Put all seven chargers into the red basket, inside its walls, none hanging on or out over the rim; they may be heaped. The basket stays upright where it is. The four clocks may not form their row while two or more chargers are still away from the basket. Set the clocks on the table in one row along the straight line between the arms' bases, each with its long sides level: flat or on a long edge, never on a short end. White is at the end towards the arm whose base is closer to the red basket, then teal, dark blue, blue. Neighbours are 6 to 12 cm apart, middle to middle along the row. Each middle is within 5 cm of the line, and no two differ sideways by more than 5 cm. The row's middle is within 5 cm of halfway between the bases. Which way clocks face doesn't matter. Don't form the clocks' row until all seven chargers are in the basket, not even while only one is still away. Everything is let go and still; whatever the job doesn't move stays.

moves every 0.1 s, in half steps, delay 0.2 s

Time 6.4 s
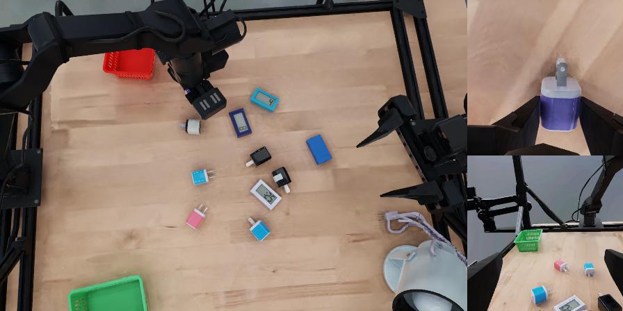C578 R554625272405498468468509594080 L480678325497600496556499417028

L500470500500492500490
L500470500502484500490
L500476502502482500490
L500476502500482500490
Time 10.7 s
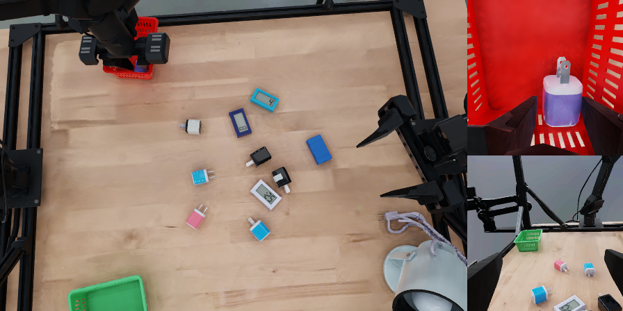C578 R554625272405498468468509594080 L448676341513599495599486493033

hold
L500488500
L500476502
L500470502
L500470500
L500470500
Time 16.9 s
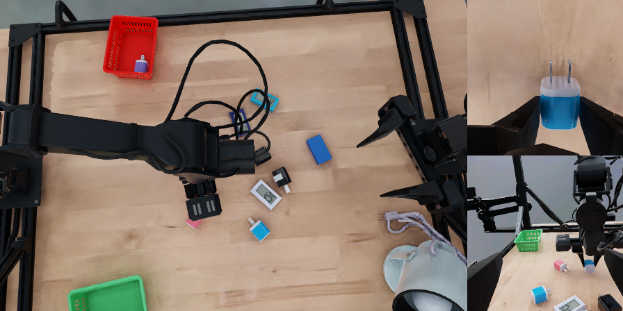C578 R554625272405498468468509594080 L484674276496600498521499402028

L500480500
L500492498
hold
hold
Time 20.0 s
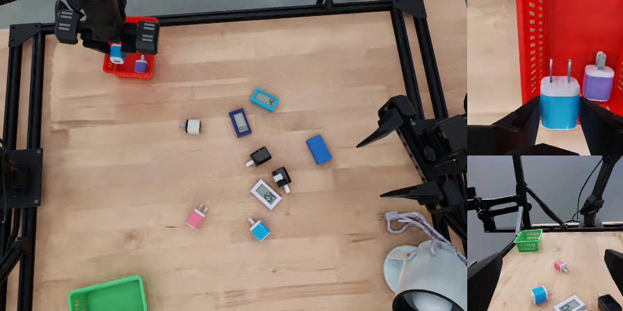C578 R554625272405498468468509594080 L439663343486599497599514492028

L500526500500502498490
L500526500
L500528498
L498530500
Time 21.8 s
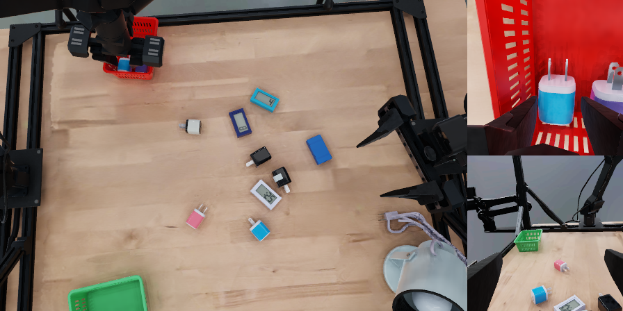C578 R554625272405498468468509594080 L439674343487599497599513491033

L500470500
L500470500
L500480500
L500482500498516502522
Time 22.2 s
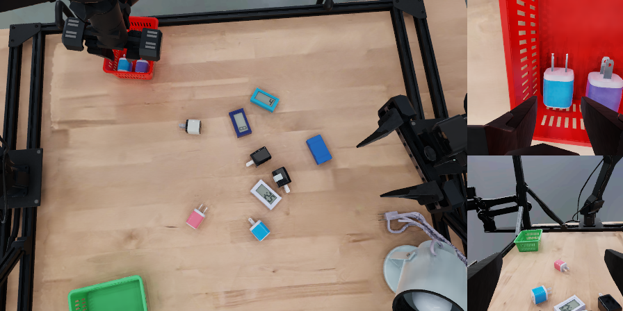C578 R554625272405498468468509594080 L439668343487599497599513491033

L500478500496532502522
L502472502496542500514
L498472500494542500500
L500482500496524500500
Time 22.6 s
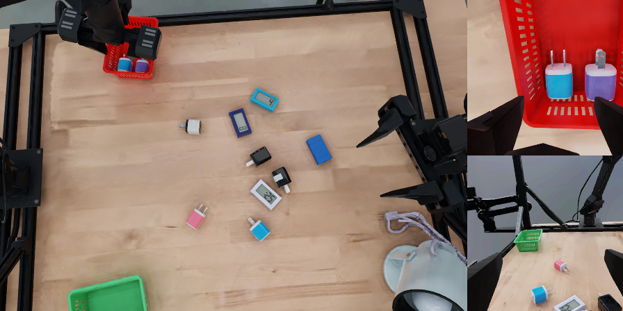C578 R554625272405498468468509594080 L439664343486599497597513477054

L502494500500508500500
hold
hold
hold
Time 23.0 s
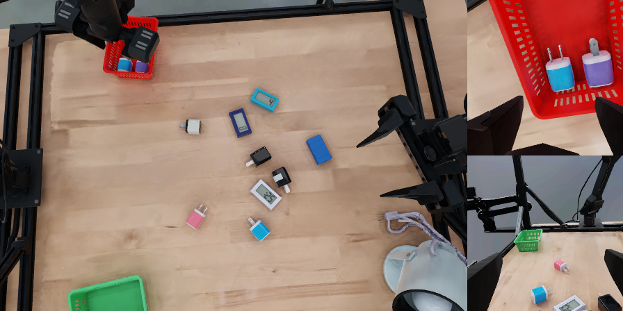C578 R554625272405498468468509594080 L440661343486599497592512464055

hold
L506502496498506500500
L527504486496522498500
L556506470496544496500
L582508454494564494500
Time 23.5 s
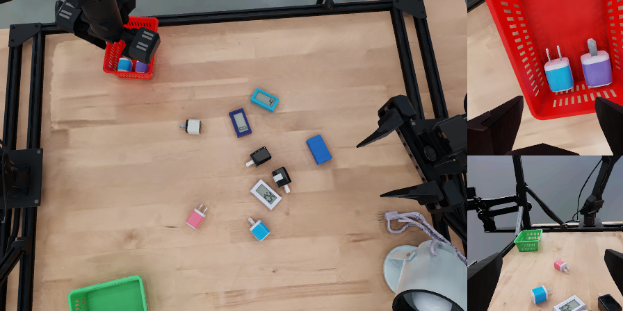C578 R554625272405498468468509594080 L441661342486599497591512461055

L597512439492578493500
L602514423493586491500
L603514411493590491500
L597514407495590492500
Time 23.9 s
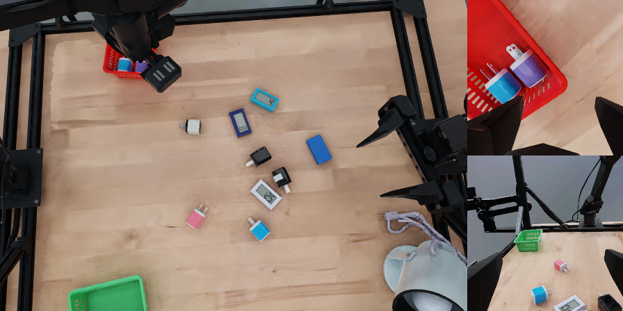C578 R554625272405498468468509594080 L457663331489599498564506424055

L585512404495584492500
L569510413495572492500
L549508431496556494500
L527506458498534498500
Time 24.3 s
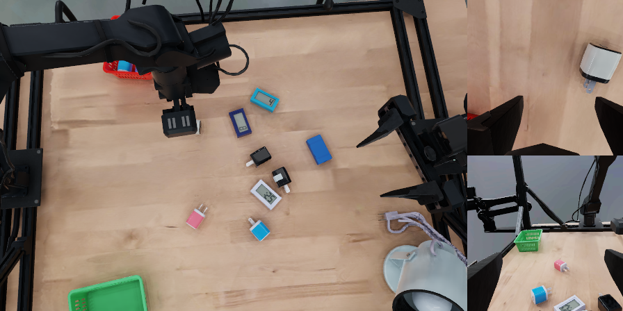C578 R554625272405498468468509594080 L475666312494600499509499400055

L513502483500512500500
L504500496
hold
hold
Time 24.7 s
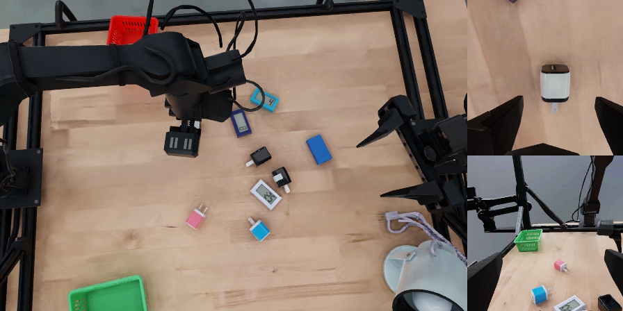C578 R554625272405498468468509594080 L480667304495600498489498401055

hold
L500512502
L500524502
L498532502500498500500
L500520502
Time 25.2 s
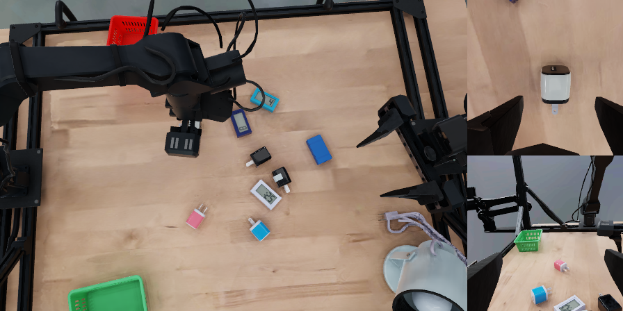C578 R554625272405498468468509594080 L480668304496600498489498401055

L500518500
L500520500
L498524500
L500516500
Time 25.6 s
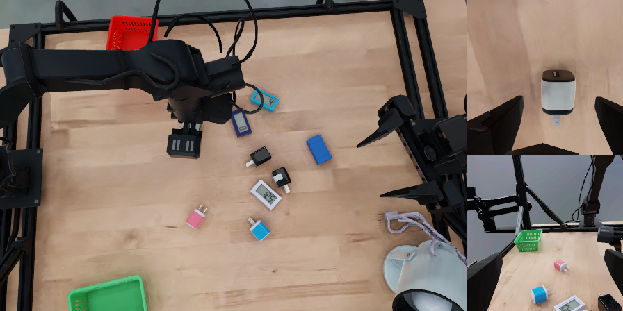C578 R554625272405498468468509594080 L480673304496600498490498401055

L500514502
L500516500
L498514500
L500506500500500500460
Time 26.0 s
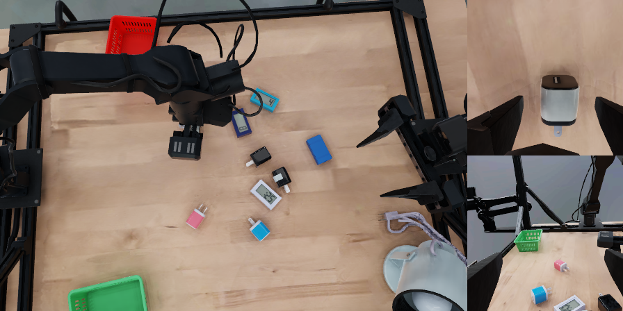C578 R554625272405498468468509594080 L480676304496600498490498401055

L500502500500500500460
L500502500500500500460
L500500500498500500472
L500500500498500500472
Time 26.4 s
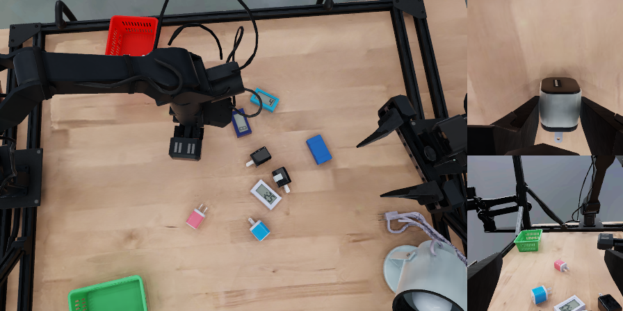C578 R554625272405498468468509594080 L480677304496600498490498401029

L500500498500500500472
L500488500
L498476500
L500468500500490500490
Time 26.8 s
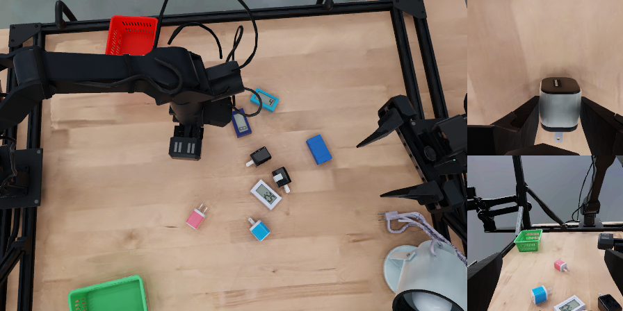C578 R554625272405498468468509594080 L480677304496600498490498401029

L500468500500478500490
L502470500500472500490
L502482500500484500490
L500494500
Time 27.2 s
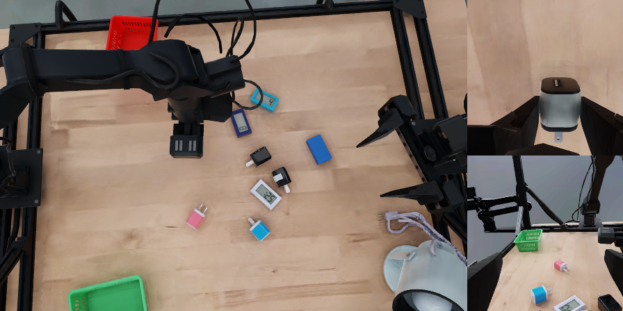C578 R554625272405498468468509594080 L480671304496600498500498400029

hold
hold
hold
hold
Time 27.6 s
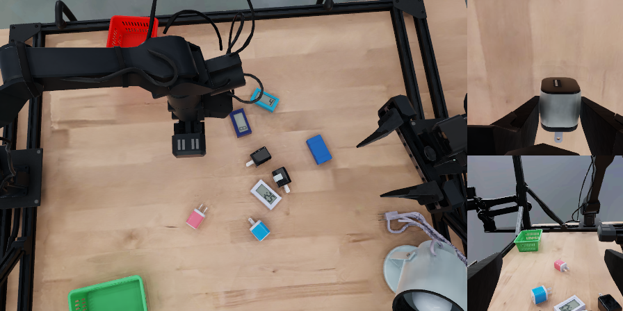C578 R554625272405498468468509594080 L480670304496600497504498400029

L499496510500492498490
L493492536498474498490
L483486569496452496490
L471478600496430494490
L457474623494414494490
L444468634492404493490
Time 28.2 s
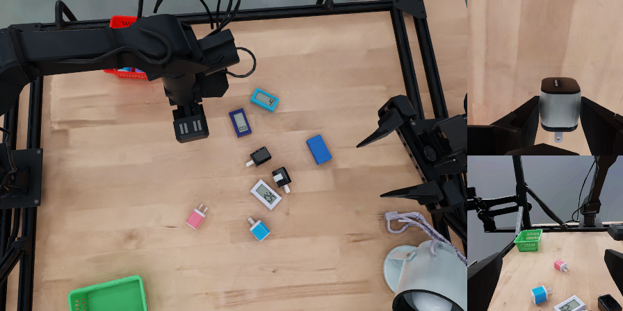C578 R554625272405498468468509594080 L477668314498600496527497404029

L430468635493400491490
L420470628493402491490
L415470614493408491490
L421474594492420493490
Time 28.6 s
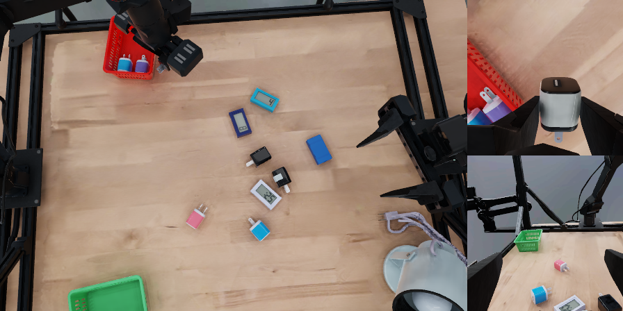C578 R554625272405498468468509594080 L465662342506600494581491441029

L435480569494440496490
L461488541496464496490
L485494515498486498490
hold
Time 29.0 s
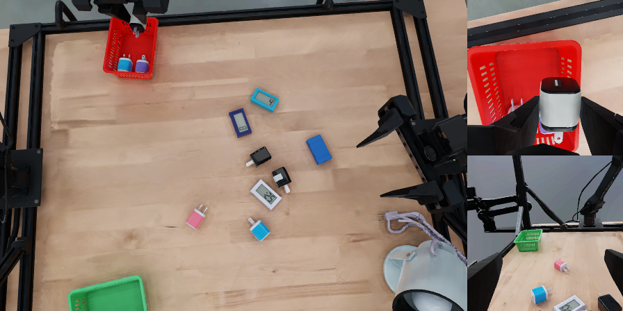C578 R554625272405498468468509594080 L450657360513599495598487488029

hold
hold
hold
hold
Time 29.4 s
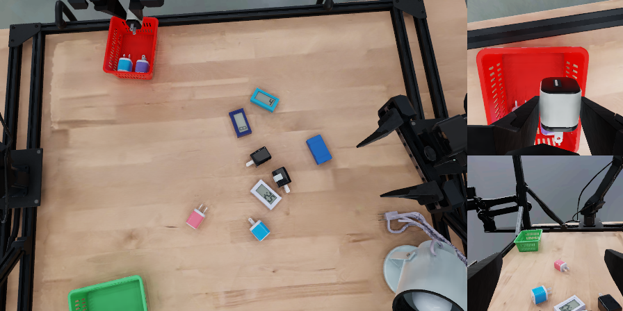C578 R554625272405498468468509594080 L449657361514599494599486492029

L500512500
L500524500
L500530500
L500530500
L500530502
L500532500
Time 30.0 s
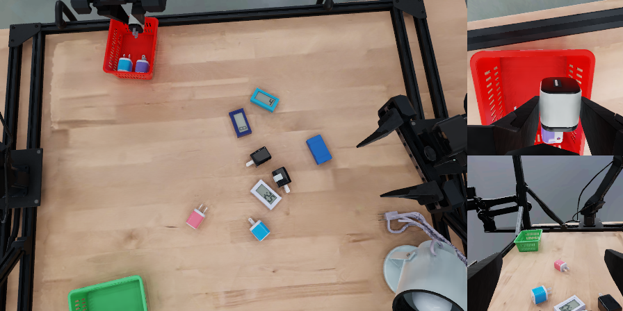C578 R554625272405498468468509594080 L449661361514599494599486492029

L500530500
L502530500
L502518502
L498520500
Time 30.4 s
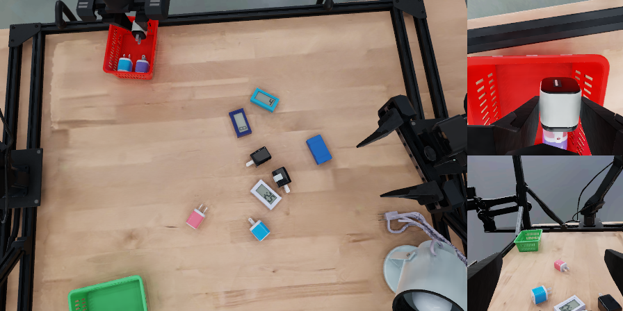C578 R554625272405498468468509594080 L449667361514599494599486492029

L500522500
L500528500
L500520500
L498516500
